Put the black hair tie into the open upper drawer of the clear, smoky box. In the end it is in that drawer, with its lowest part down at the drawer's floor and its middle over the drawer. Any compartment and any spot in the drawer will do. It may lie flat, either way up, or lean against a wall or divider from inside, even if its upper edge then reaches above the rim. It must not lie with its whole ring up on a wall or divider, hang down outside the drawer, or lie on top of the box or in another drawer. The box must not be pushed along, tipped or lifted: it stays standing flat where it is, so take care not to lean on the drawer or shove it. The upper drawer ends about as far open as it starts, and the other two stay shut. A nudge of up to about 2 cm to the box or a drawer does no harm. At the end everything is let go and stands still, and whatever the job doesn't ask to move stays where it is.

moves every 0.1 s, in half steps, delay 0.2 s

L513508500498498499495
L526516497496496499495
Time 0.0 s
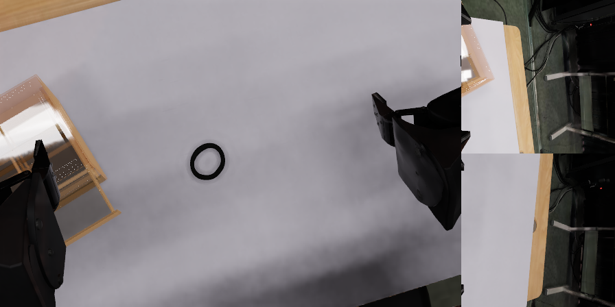C577 R549679317467560573591500541105e594672211 L440646287489558581599502513105e408652190

L560538495490492497482e484484512
L581554493487486494485e469466528
L607578486481486492472
L611592483483490489480
L575572485485492493487e433360612
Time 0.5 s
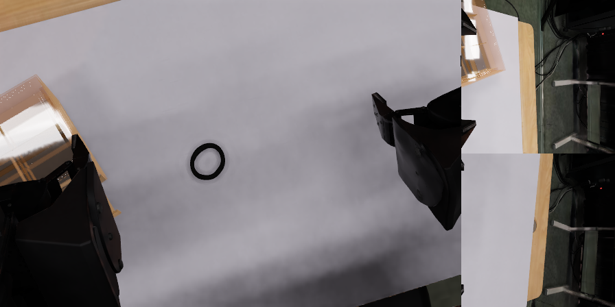C577 R549679317467560573591500541105e594672211 L451653287483563576598499522087e405648194

L545554482485490500500e441342614
L549580481481486494482e465324665
L527572481483480501482e500254717
L508564480485478508486e548210752
L521594477480470511500e674182845
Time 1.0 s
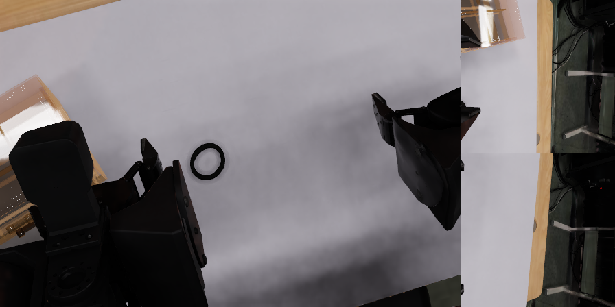C577 R549679317467560573591500541105e594672211 L468661287489568572597493522062e398632214

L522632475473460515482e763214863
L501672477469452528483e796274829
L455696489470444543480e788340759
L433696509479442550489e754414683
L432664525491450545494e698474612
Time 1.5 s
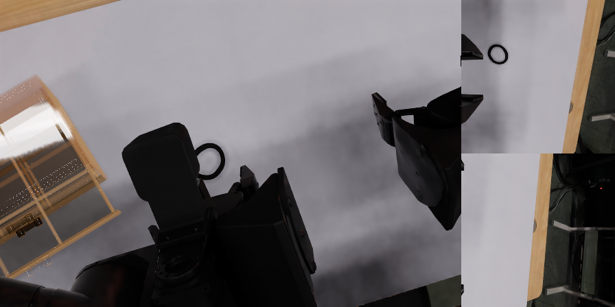C577 R549679317467560573591500541105e594672211 L497673281503581558594478527037e413618250

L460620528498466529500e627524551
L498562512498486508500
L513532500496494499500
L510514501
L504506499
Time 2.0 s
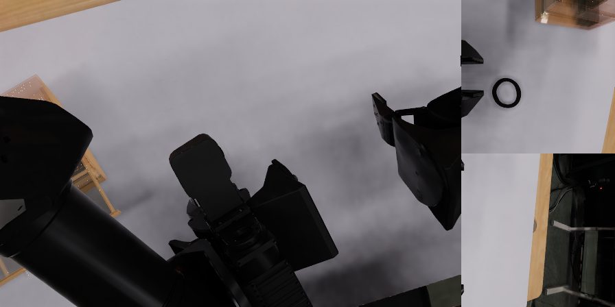C577 R549679317467560573591500541105e594672211 L491701283472584546585500552030e444614271

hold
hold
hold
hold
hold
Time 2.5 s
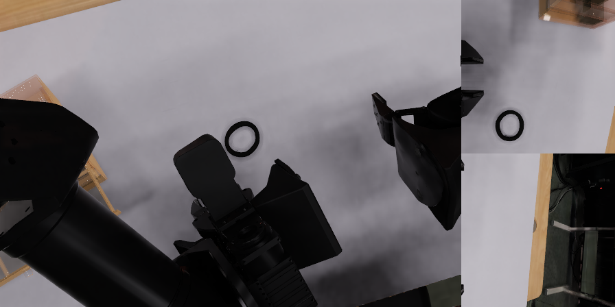C577 R549679317467560573591500541105e594672211 L491702283472585545585500553030e444615271

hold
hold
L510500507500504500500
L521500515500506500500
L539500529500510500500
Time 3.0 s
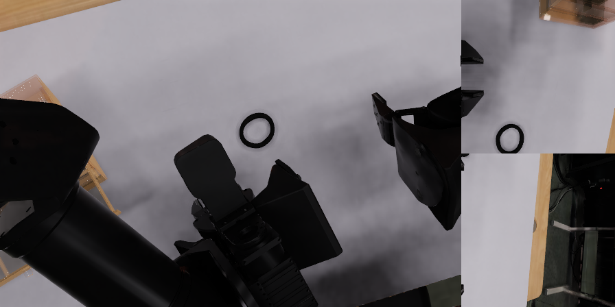C577 R549679317467560573591500541105e594672211 L492703283472585545585500552030e445616271

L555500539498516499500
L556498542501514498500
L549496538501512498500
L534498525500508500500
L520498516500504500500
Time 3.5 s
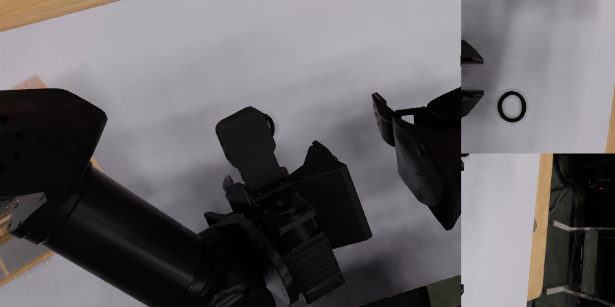C577 R549679317467560573591500541105e594672211 L502703290477585548590500543030e447615271

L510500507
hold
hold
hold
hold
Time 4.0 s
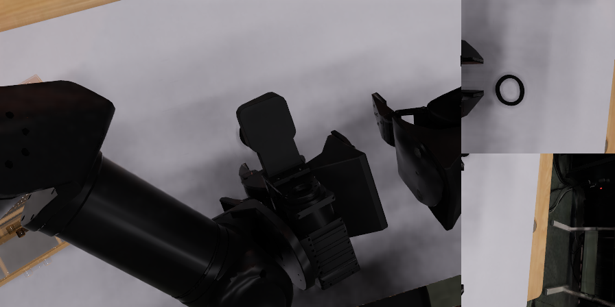C577 R549679317467560573591500541105e594672211 L506703293479585548592500540030e448615272

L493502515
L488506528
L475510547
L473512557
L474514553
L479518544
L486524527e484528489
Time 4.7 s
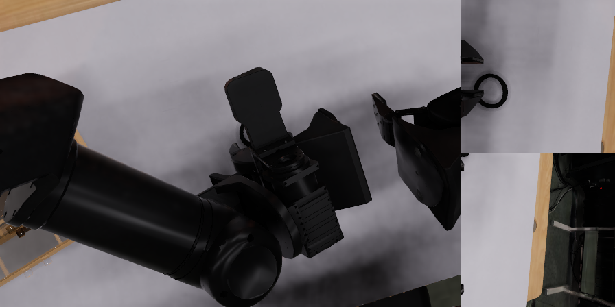C577 R549679317467560573591500541105e594672211 L503706302479585548592500539030e444616271

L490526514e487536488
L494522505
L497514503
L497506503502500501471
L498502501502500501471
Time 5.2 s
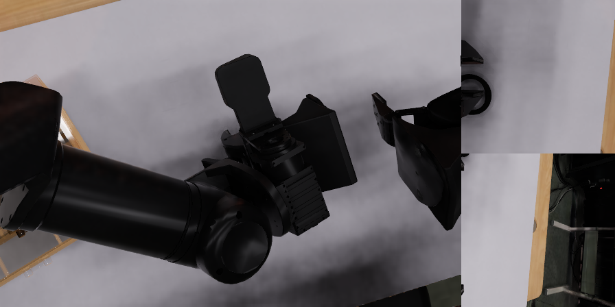C577 R549679317467560573591500541105e594672211 L501711306479585548592500540030e442620269

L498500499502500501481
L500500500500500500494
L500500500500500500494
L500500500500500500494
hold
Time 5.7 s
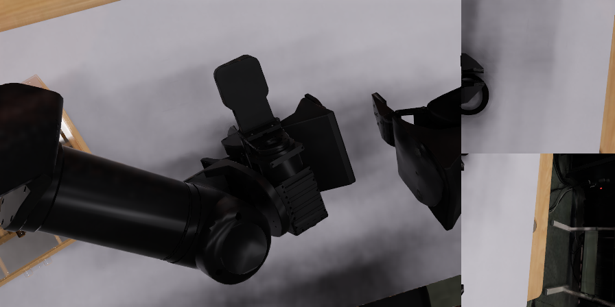C577 R549679317467560573591500541105e594672211 L500711307479585549592500540007e442620269

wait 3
L498488499
L498476499
L494448498498498499494
L489428497
L472406489494494500494
L454396478489490503494
L434400468489490501494
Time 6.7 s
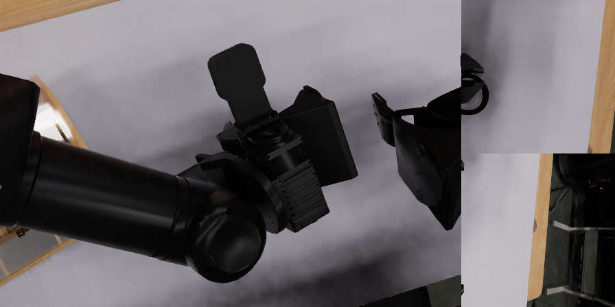C577 R549679317467560573591500541105e594672211 L498701305478586546591501542007e437614268

L423412458489492501494
L407434449487490502494
L403446448489490501494e420436434
L396466444489490501494e420440424
L393478441489490503494
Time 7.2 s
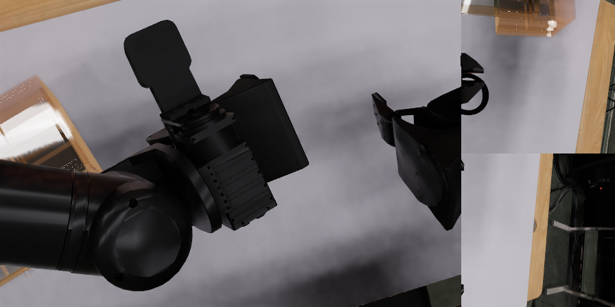C577 R549679317467560573591500541105e594672211 L479681295472590534586508550007e418599258

L400494443487490502494
L409502450489492503494
L426506461491494502494e463474435
L442508470496494501494e476474447
L458504479
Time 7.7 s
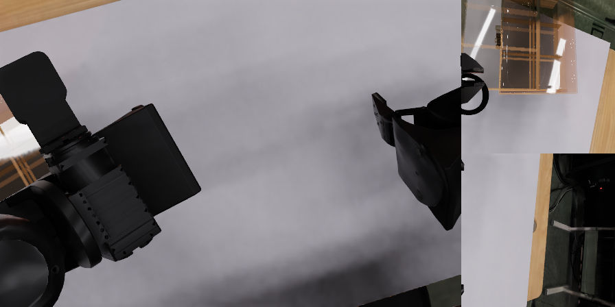C577 R549679317467560573591500541105e594672211 L454678282468592522582515555008e401591238

L474506484
L487502494
L496500499e502486499
Le505484504
hold
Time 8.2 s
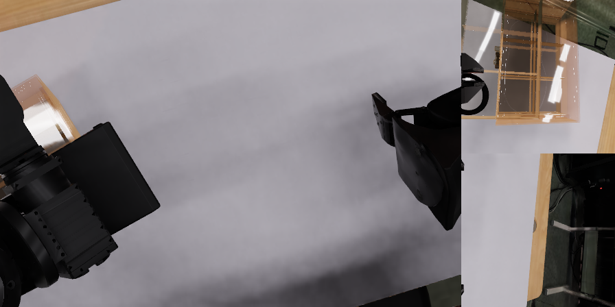C577 R549679317467560573591500541105e594672211 L446679278468592520581516557008e397588230

hold
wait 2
L501504498
L502510499
L502524499
L500536500e515496527
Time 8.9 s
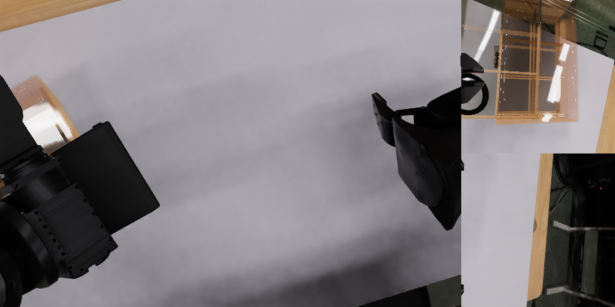C577 R549679317467560573591500541105e594672211 L446679278467592520581516557008e398587231

L498540499e518494530
L495536496
L496530499
L498526499
L499518502
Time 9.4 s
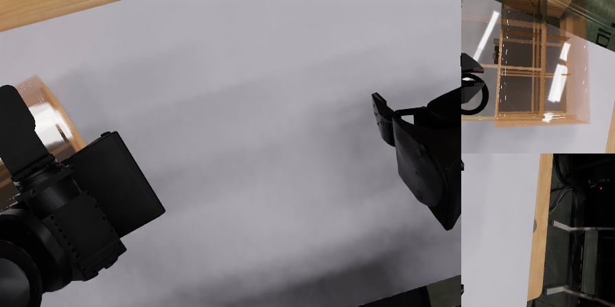C577 R549679317467560573591500541105e594672211 L447687278468592520581516557008e401587236

L498512499
L498506499e508492509
Le506490508
hold
hold
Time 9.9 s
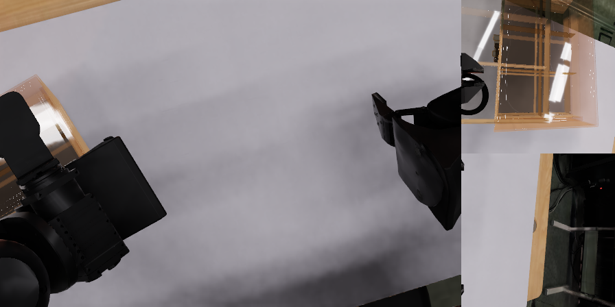C577 R549679317467560573591500541105e594672211 L447690278468593520581516557008e402589238

hold
L501498502498500499514
L503496503498500499509
L503482505500500500507
L501472502
L506442495
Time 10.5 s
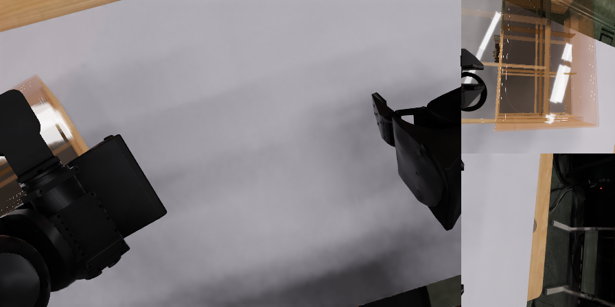C577 R549679317467560573591500541105e594672211 L447690278468593519581517557015e402587238

L510418488
L521412479
L526416468
L524442468502502499537
L519464479502502499537e506476493
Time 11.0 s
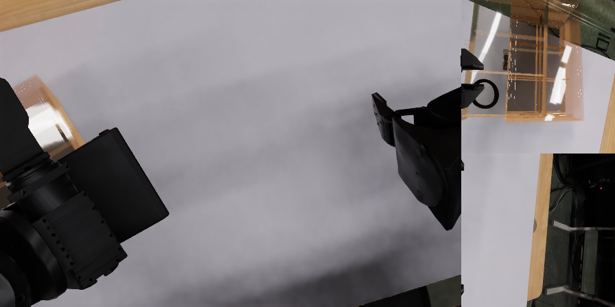C577 R549679317467560573591500541105e594672211 L449674274467593518580517557016e400581232

L510486488500500500527e508482502
L502494499502500501509
hold
hold
hold
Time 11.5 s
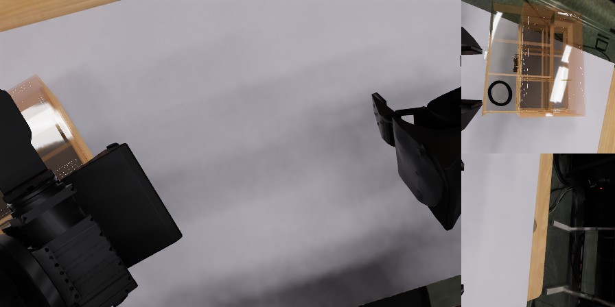C577 R549679317467560573591500541105e594672211 L452667270468593519581516557051e401577229

hold
hold
hold
hold
hold
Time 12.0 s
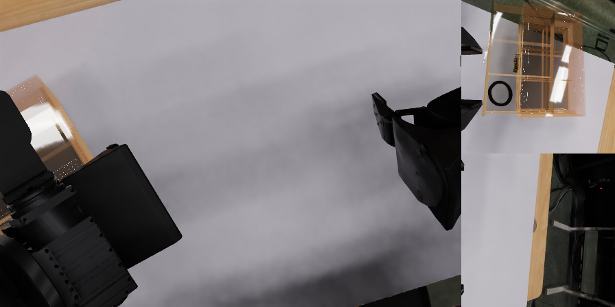C577 R549679317467560573591500541105e594672211 L452667270468593519581516557052e400577229

hold
hold
hold
hold
hold
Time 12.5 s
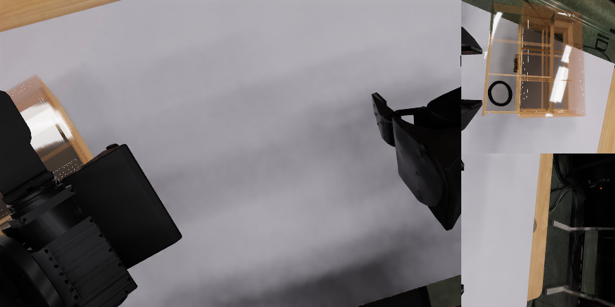C577 R549679317467560573591500541105e594672211 L452667270468593519581516557052e400577229

hold
hold
hold
hold
hold
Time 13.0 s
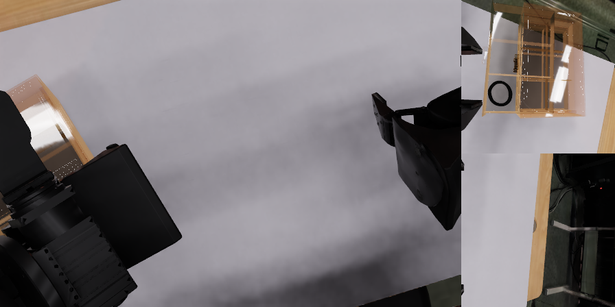C577 R549679317467560573591500541105e594672211 L452667270468593519581516557052e400577229

done
